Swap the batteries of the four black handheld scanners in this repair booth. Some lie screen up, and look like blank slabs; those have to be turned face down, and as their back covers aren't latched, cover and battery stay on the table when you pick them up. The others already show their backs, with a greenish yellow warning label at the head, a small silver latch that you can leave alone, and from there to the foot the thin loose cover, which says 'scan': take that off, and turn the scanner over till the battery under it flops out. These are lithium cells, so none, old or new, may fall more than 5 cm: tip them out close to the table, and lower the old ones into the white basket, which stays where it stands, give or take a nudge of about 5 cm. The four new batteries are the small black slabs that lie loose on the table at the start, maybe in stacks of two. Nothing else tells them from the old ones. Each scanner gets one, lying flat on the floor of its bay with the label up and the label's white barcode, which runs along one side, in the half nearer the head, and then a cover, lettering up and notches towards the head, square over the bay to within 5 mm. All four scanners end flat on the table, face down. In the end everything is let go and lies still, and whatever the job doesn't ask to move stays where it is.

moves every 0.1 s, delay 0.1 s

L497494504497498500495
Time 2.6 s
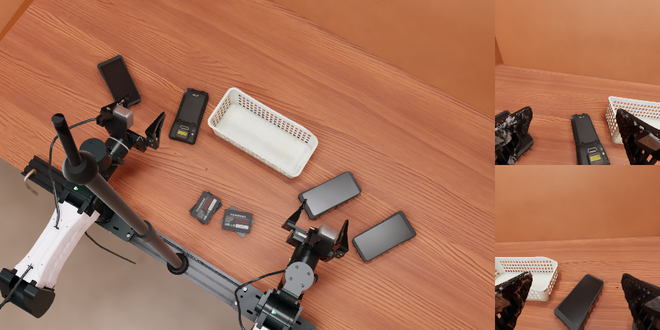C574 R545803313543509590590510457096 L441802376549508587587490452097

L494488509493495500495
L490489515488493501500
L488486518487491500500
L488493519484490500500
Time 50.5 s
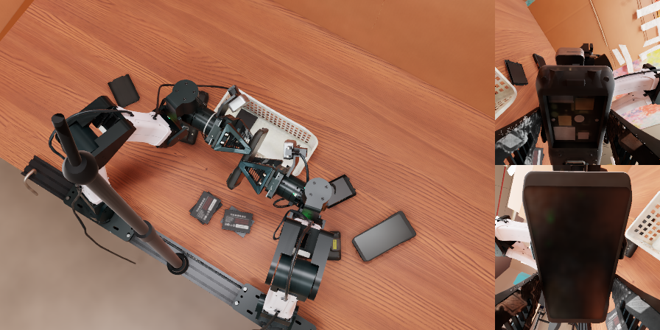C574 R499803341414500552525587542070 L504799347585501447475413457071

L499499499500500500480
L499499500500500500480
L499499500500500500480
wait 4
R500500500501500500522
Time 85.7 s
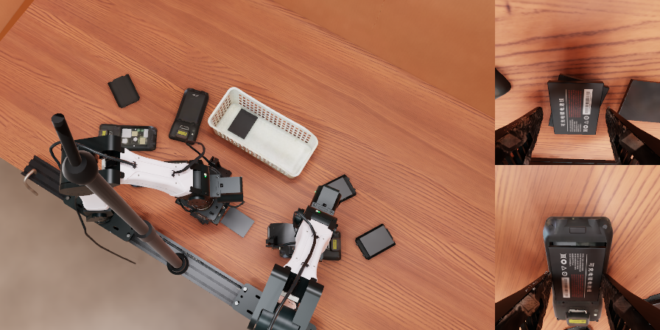C574 R536844299500600498503502600054 L473847323500600500588500452073

R500500500500500500505
hold
hold
hold
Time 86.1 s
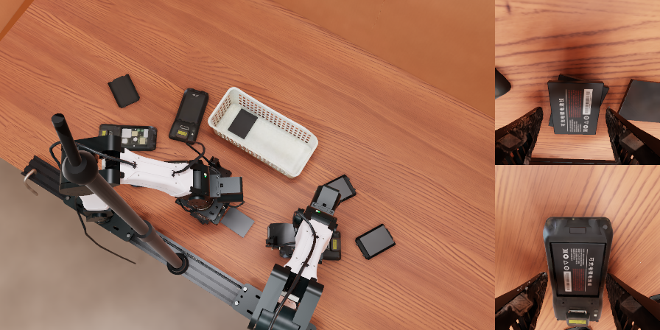C574 R536844299500600498503502600062 L473847323500600500588500452073

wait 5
L500500500500500501473
L500500500500500501473
L500500500500500500487
L501500500500500500494
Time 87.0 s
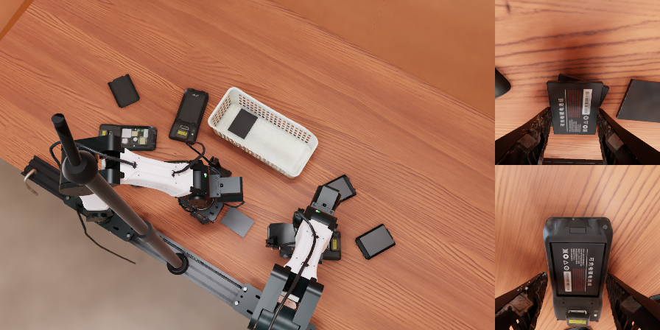C574 R536844299500600498503502600062 L473847323500600500588500452052

L500500500500500500494
L501500500500500500494
R505490509502504499500 L507483502500502497504
R509480518503507498500 L513466503500503493500
R514477526504515498514 L504464507501510493500
R516480529504521498514 L495466511501517493500
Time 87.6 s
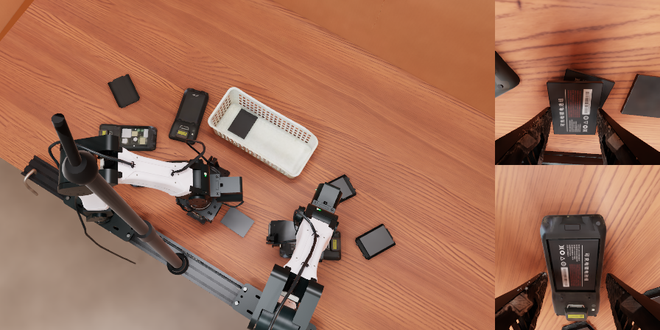C574 R537842302501600499507501600065 L472844323498600500587502451052

R515487524502526500507 L485473514501523496500
R515489522501528500500 L482479517501526497500
R512491517502544501500 L480486517501528498500
R509493510502561501500 L478491517502530498500
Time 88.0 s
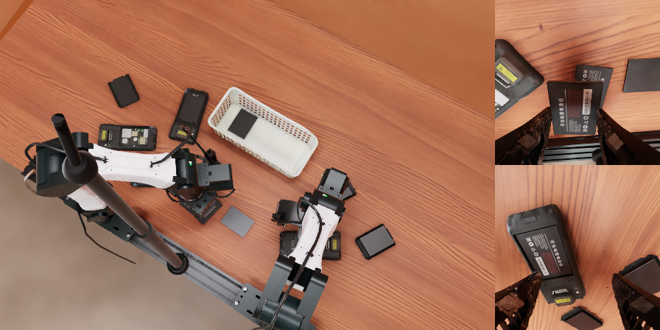C574 R540838309501600501530499595075 L467836327501600500576499435052

R506495504502573502500 L477495517502530498500
R505496504502580502500 L476496517502530499500
R505496504502583501500 L475497518502531499500
R505496504502584501500 L475497518502531499500
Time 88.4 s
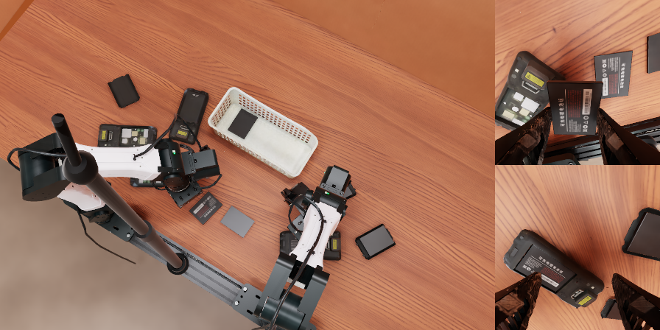C574 R541838310501600501583498556075 L460835332501600500557500418052

R509495511502569501500 L473498519502531499500
R513495518502554501500 L472498519502532499500
R516494524502542501500 L472500519502531500500
R518494525502537501500 L472501519502530500500
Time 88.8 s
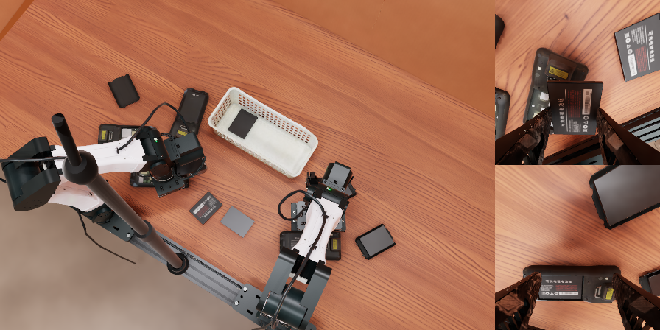C574 R543838313501600501600499495075 L451835338501600501535500406052

R518495525502534501500 L475503517502527500500
R517495524502532501500 L478504514502524499500
R517495524502531501500 L482504512502521499500
R518495525502531501500 L485503510502518499500
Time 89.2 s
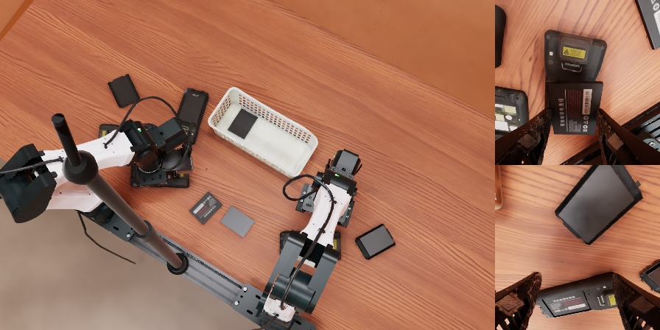C574 R547838320501600502593500463075 L443837343500600500514500401052

R518495525502531501500 L490504508501514499500
R518496524502531501500 L493505507501510499500
R517498524502531501500 L496506504501507500500
R517500524502530501500 L497508502500505500500
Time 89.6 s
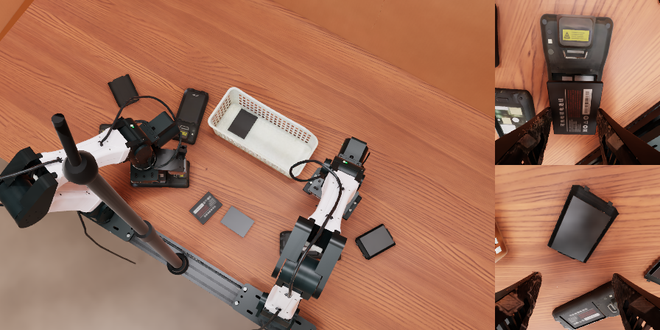C574 R552838327501600502579500438075 L439839345499600500502500400052

R516501522501528501500 L498509501
R515501519501525501500 L498509501
R513501516502522501500 L498508501
R512501514502519501500 L498507501
